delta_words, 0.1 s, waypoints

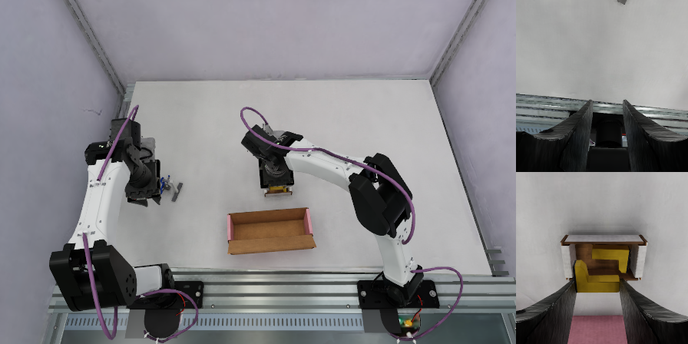R 19 894 470, -2 94 35, 100 0 7, 41. L -310 799 382, -3 98 21, 99 1 12, 29. Camera 946, -3 87 50, 100 4 0

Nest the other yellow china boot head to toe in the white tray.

R left 2 down 17 away 2 tipnear 1 close 41 L right 0 tipaway 0 open 1
